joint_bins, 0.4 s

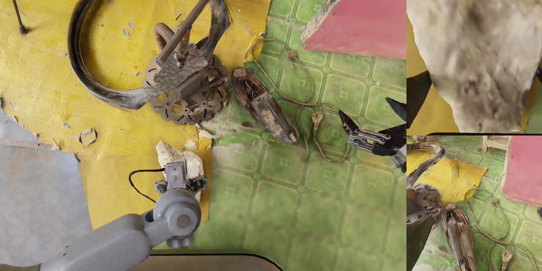R joints -104 45 55 125 46 -35 -7, 415 -336 374, 77 21 -60, 26 -97 0, 101. L joints 53 -65 36 -98 -93 17 -74, 253 39 58, 18 1 -98, 11 -99 1, 100. Camera 298 3 909, 10 -3 -99, 0 -100 3

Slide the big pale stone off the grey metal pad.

128 128 128 128 128 128 128 255 128 128 128 128 128 128 128 255
